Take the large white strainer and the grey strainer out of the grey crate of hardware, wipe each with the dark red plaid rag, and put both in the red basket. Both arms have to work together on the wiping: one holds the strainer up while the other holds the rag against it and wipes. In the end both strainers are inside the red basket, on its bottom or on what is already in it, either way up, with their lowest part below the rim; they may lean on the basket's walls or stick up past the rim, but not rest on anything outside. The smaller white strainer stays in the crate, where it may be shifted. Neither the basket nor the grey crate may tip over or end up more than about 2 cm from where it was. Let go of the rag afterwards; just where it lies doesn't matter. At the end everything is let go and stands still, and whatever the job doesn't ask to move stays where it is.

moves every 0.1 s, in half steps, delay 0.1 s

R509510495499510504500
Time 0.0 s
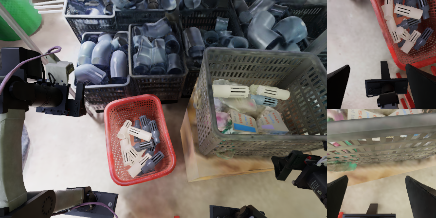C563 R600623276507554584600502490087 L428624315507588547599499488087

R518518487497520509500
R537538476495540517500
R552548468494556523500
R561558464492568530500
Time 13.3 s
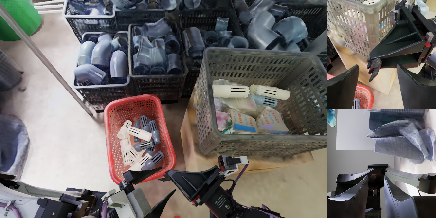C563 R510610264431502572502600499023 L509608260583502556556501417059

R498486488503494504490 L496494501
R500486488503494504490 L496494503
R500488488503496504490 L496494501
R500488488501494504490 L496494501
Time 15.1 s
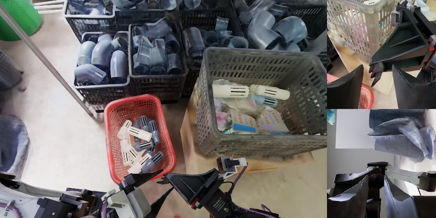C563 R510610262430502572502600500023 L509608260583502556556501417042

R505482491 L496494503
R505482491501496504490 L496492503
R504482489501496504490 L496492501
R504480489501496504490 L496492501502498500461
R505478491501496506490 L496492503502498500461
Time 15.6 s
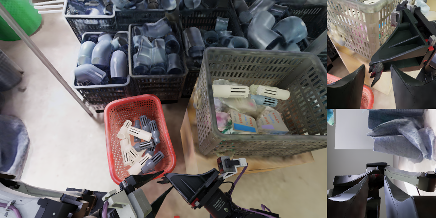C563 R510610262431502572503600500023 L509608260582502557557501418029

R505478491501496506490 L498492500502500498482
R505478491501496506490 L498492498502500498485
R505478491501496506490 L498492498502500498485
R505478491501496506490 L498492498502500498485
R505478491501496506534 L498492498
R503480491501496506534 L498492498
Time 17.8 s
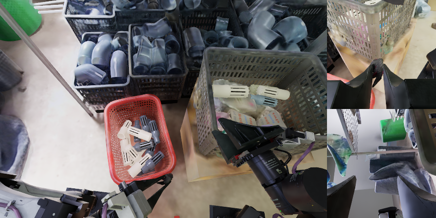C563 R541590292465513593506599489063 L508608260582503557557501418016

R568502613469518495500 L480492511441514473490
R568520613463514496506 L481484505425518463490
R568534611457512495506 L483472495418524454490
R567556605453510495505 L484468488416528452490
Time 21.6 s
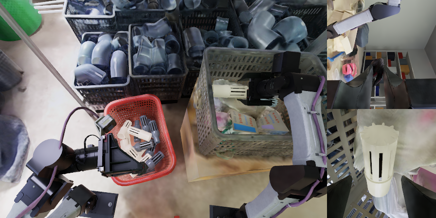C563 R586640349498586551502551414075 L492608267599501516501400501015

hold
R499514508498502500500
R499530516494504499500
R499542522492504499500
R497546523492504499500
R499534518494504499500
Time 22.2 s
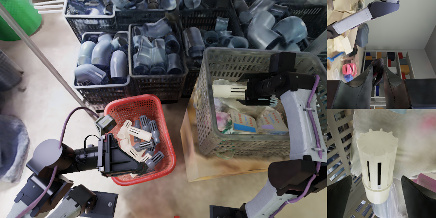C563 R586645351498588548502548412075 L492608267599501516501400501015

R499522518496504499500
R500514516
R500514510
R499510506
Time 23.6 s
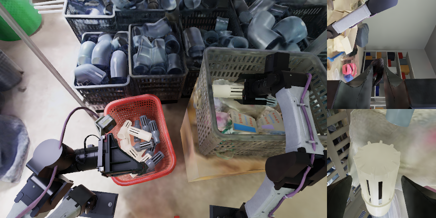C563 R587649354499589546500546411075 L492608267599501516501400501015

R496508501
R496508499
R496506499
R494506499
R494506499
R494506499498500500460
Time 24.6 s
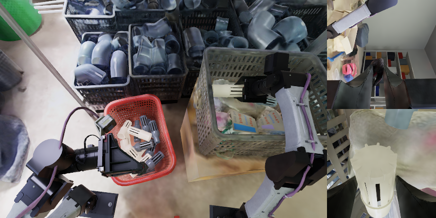C563 R588650354500589546499546411057 L492608267599501516501400501015

R494504499498498500460
R494482489
R495460481
R503418467508494499490
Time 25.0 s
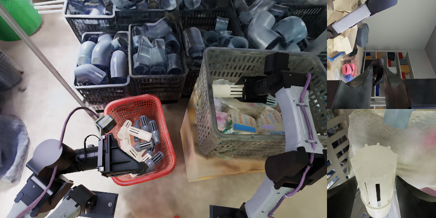C563 R587649353499590544499544410057 L492608267599501516501400501015

R512384462520490497490
R518346447536480494490
R522308432550474494490
R513280417564470492490
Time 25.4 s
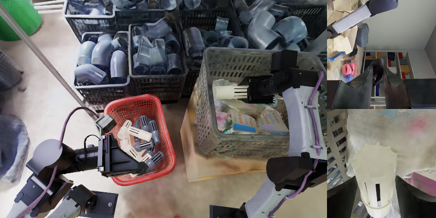C563 R589641348499589546504546411057 L492608267599501516501400501015

R498282407566464492490
R469306404563458490490
R450334401557454489490
R426356400554452485490
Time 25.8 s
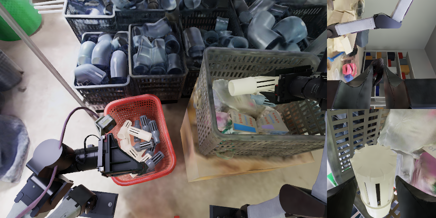C563 R591609336496569572518571432057 L492608267599501516501400501015

R411368397552450484490
R394380391551448480490
R375392388551444478490
R365416386553438474490
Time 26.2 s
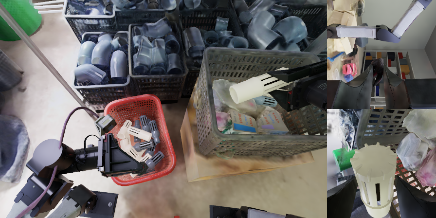C563 R579589322485549586537584459057 L492608267599501516501400501015

R369434385552438470490
R376464392549440464490
R385484399551442462490
R399508409550446458490
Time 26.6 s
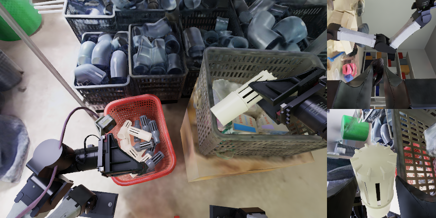C563 R557579306461527588556583499057 L492608267599501516501400501015

R408522415552452455490
R415536422555454453490
R420546426558458455490
R424558427560460454490
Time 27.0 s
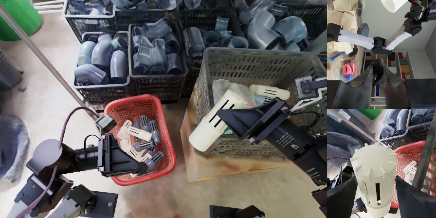C563 R538583293439514578565565539057 L492608267599501516501400501015

R426564427562462454490
R430566430562466458490
R435564433563470462490
R451554445556476469490
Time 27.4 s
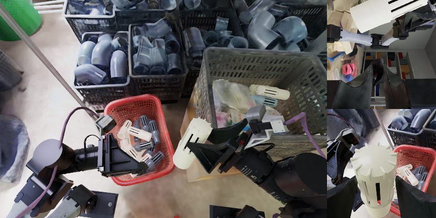C563 R522595281423507563561536571057 L492608267599501516501400501015

R465544455549482474490
R479528467540488482490
R485518470532490487490
R492506477525492492490
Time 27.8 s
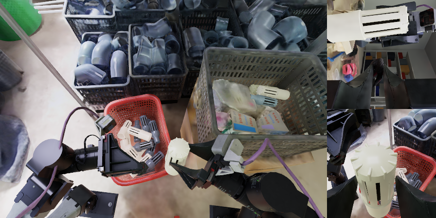C563 R513605274416506554554512583057 L492608267599501516501400501015

R497500478522492497490
R499496482518494499490
R501496482514494500490
R504492485512496502490
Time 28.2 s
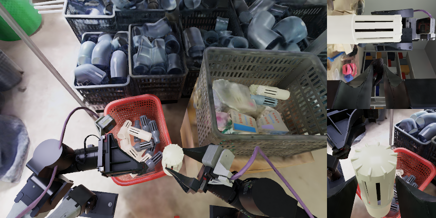C563 R511608272414506551551503586057 L492608267599501516501400501015

R506488489510498502490
R509486491509498503490
R511484490507498503490
R511484490507498505490
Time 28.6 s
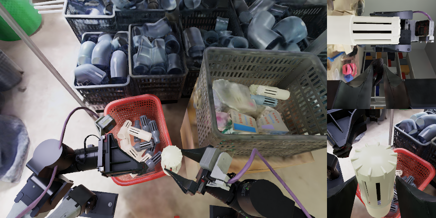C563 R510608271414505551551501586057 L492608267599501516501400501015

R511484490507498505490
R511486490507498505490
R511484490507498505490
R509486491507498505490
R509484491507498505490
R511484490507498505490
R510486488507496503490
R508486489507496503490
R508484489507496503490
R508484489505496505490
R508484489505496505490
R508486489505496505490
R508486489507496503490 L514500512
R508486489507496503490 L526498524
R508486489505496505490 L543488528
R508484489505496505490 L554478522
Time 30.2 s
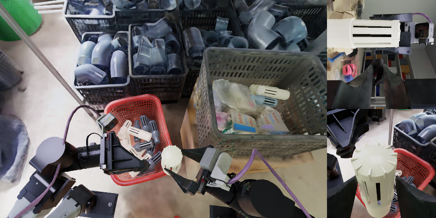C563 R510608272414505551551501586057 L494609269599501516501400502015

R508486489505496503490 L547458513
R508486489507496503490 L536438511509496495490
R508484489507496505490 L522448509509496493490
R508486489505496503490 L513458504509496493490
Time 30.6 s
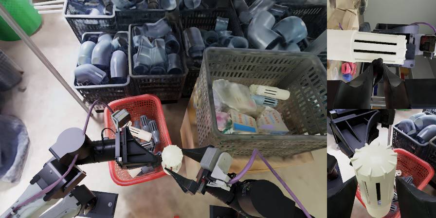C563 R511608272415505552552501586057 L502609272599505514504400505015

R504490487505494503490 L509482503507496493490
R504490487505494503490 L506498501507498493490
R502492488505494503490 L506528501505498495490
R500494486502492502490 L506558499
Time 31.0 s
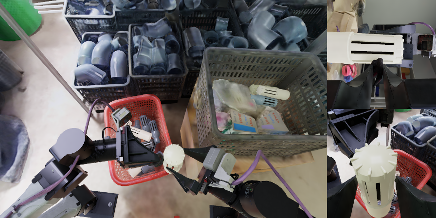C563 R511607272415504553553500585057 L502607272599501515501400501015

R500494486502492502490 L506576499
R500488486505492503490 L506580501
R502484486505492505490 L507568503
R502484486505492505490 L508556501
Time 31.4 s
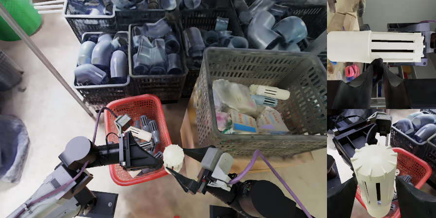C563 R511608272415505553553500585057 L502618272599501515501400500015

R502484486505492505490 L506526499
R502484486503492506490 L506510499
R502484486503492506490 L506482501
R502484486503494506490 L506462501
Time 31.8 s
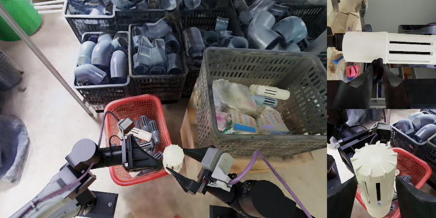C563 R511608272415505553553499585057 L503623272599502516502400502015

R502484486503494506490 L506432501
R502484486503494506490 L504400501505500495490
R502482486503494506490 L504386501509500491490
R500484484503492506490 L502382500511500490490
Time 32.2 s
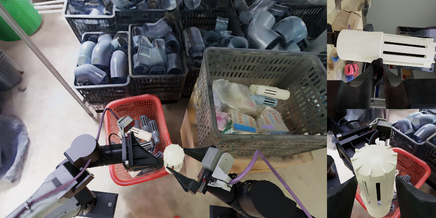C563 R512608273416505554554499584057 L503619272599506516506400506015

R497486482503490506490 L502400500509500491490
R495486481503488506490 L502414498509500491490
R495490481503488504490 L504446497507500491490
R495492481503488504490 L504468497505500493490
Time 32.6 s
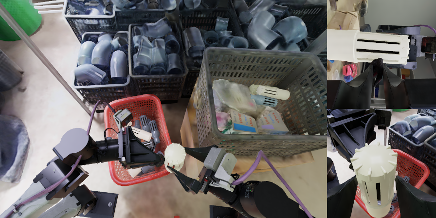C563 R512607273416504554554499584057 L503609272599505516504400504015

R497492480503488504490 L504498497505500493490
R497492482503490504490 L504522497503500495490
R495494483502490502490 L506548499
R495494483502490502490 L506564499
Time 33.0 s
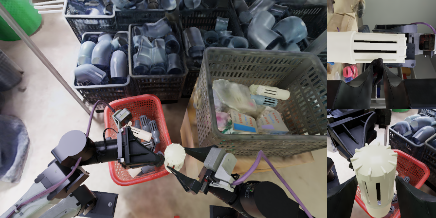C563 R512607273416504554554499584057 L503609272599501516501400500015

R497492482503490504490 L508556501
R499486480503490506490 L508544501
R499484480503490506490 L508514501
R499484480503490506490 L506492501
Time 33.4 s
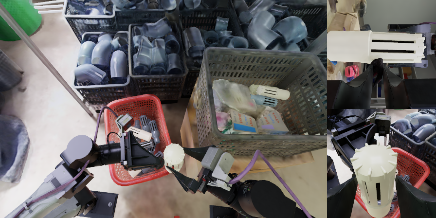C563 R512608273416505554554499584057 L503617272599501516501400501015

R499484480503490506490 L506466501
R499484480503490506490 L504440501
R499484480503490506490 L504422501505500493490
R497484482503490506490 L504420499507500491490
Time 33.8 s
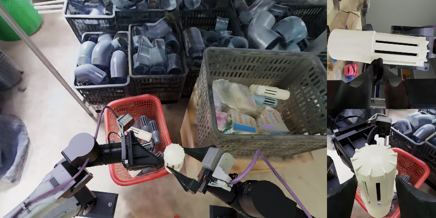C563 R512608273416504554554499584057 L503616272599506516505400505015

R496492485503490504490 L487442496507500493490
R494500489500492500490 L470462492505500493490
R495504491500494500490 L449480488505500493490
R497502494 L436498482505502493490
